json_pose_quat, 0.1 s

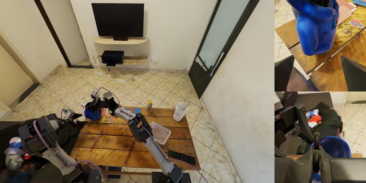R 402 317 160, 2 100 -3, 100 -2 -6, 8. L 355 370 78, 73 -65 -20, -67 -75 0, 86. Camera -88 -64 832, 70 2 -71, 3 -100 0
{"right": {"position": [0.402, 0.317, 0.160], "rotation": [0.503, -0.526, -0.487, -0.482], "gripper": 0.008}, "left": {"position": [0.355, 0.370, 0.078], "rotation": [0.223, 0.724, -0.277, 0.590], "gripper": 0.086}}

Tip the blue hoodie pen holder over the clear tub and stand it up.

{"right": {"position": [0.404, 0.315, 0.165], "rotation": [0.506, -0.522, -0.489, -0.481], "gripper": 0.000}, "left": {"gripper": 0.087}}
